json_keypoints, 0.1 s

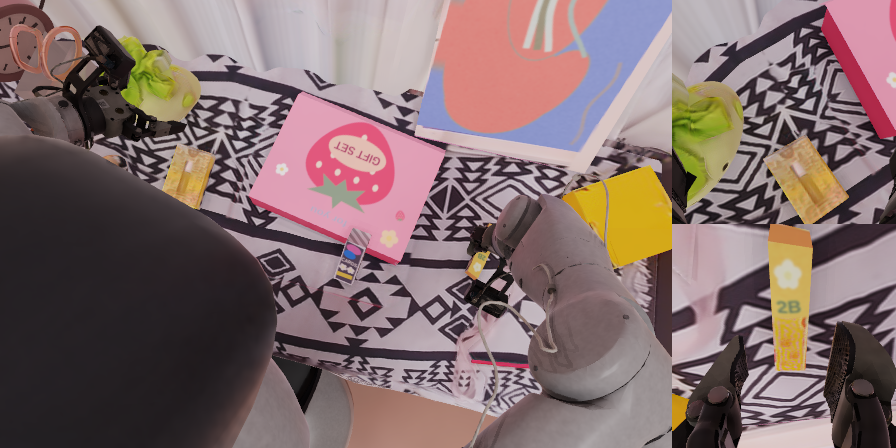R 469 -273 57, 4 0 -100, -6 100 0, 50. L 356 335 251, 78 -24 -57, -29 -96 2, 121. Camera 182 -94 1009, 18 10 -98, 52 -86 1
{"right": {"points": [464.1, -272.7, 176.7, 471.4, -307.5, 56.9, 467.4, -237.8, 56.8]}, "left": {"points": [262.1, 364.6, 319.6, 336.0, 267.9, 252.2, 376.3, 402.6, 250.0]}}

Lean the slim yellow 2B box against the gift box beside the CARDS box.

{"right": {"points": [465.5, -271.9, 152.5, 472.5, -306.7, 32.7, 468.5, -236.8, 32.6]}}
